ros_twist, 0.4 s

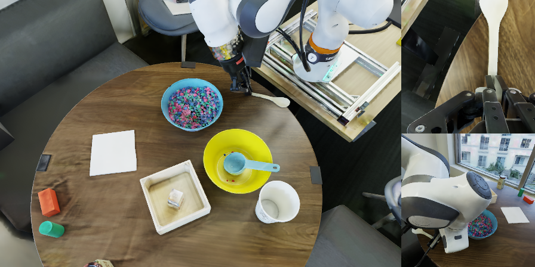R 407 -19 16, -24 41 -88, 87 49 -1, 9. Camera 857 247 677, -32 -34 -89, -74 67 1

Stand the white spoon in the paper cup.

twist: {linear: {x: 0.091, y: 0.099, z: 0.112}, angular: {x: -0.19, y: -0.41, z: 0.36}}
gripper: {position: 0.000}
